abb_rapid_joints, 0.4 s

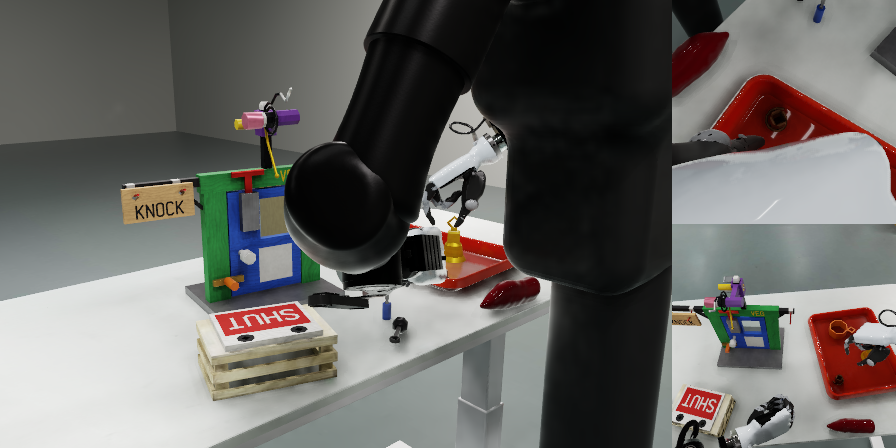R joints 54 -47 2 73 -96 -1 23, 386 -204 103, -26 49 -83, 82 57 8, 35, tips -29 103 192, -36 166 215, -42 112 160, -63 117 152, -84 123 145. L joints -2 17 -36 -89 -118 19 7, 282 25 70, 75 -13 -65, -17 -99 0, 36, tips 22 116 189, 23 187 198, 32 129 148, 54 134 141, 75 138 136. Camera -334 658 391, 74 -62 -25, -64 -77 0
T_ROB_R: MoveAbsJ [53.8,-46.5,1.5,72.8,-96.3,-1.3,23.1], vmax, fine, tool0;
T_ROB_R: g_MoveTo 34.5;
T_ROB_R: Set_thumb [-28.7,102.9,192.4];
T_ROB_R: Set_index [-36.4,166.4,214.9];
T_ROB_R: Set_middle [-42.2,112.4,160.4];
T_ROB_R: Set_ring [-63.0,117.2,152.1];
T_ROB_R: Set_little [-83.8,122.6,145.1];
T_ROB_L: MoveAbsJ [-2.3,16.6,-36.3,-89.0,-118.1,19.5,6.7], vmax, fine, tool0;
T_ROB_L: g_MoveTo 35.6;
T_ROB_L: Set_thumb [22.1,115.8,188.7];
T_ROB_L: Set_index [23.3,187.5,197.9];
T_ROB_L: Set_middle [32.2,129.2,147.6];
T_ROB_L: Set_ring [53.9,133.9,141.5];
T_ROB_L: Set_little [75.3,137.8,135.7];

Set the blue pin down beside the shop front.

T_ROB_R: MoveAbsJ [61.0,-49.1,-2.2,70.4,-109.7,0.7,17.7], vmax, fine, tool0;
T_ROB_R: g_MoveTo 42.5;
T_ROB_R: Set_thumb [-28.7,102.6,192.4];
T_ROB_R: Set_index [-36.2,167.4,214.9];
T_ROB_L: MoveAbsJ [-2.6,15.9,-36.1,-88.1,-117.9,19.5,6.9], vmax, fine, tool0;
T_ROB_L: g_MoveTo 35.4;
T_ROB_L: Set_thumb [22.2,116.3,188.7];
T_ROB_L: Set_index [23.4,186.8,197.9];
